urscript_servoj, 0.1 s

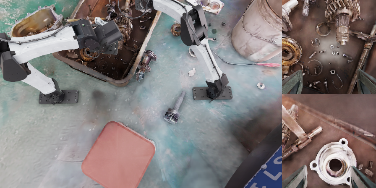R joints 39 145 128 -36 22 26, 528 -57 73, 67 5 -74, 9 -100 1, 56. L joints -67 91 79 -65 -24 -56, 193 123 172, 46 -5 -89, -13 -99 -1, 74. Camera -240 -30 894, 27 0 -96, -2 -100 -1
servoj([0.6810, 2.5303, 2.2375, -0.6296, 0.3923, 0.4563]) # right
rq_move(109) # right
servoj([-1.1638, 1.5877, 1.3868, -1.1259, -0.4117, -0.9775]) # left
rq_move(64) # left

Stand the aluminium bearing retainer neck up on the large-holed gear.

servoj([0.6619, 2.5577, 2.2482, -0.6071, 0.3741, 0.4349]) # right
rq_move(113) # right
rq_move(63) # left
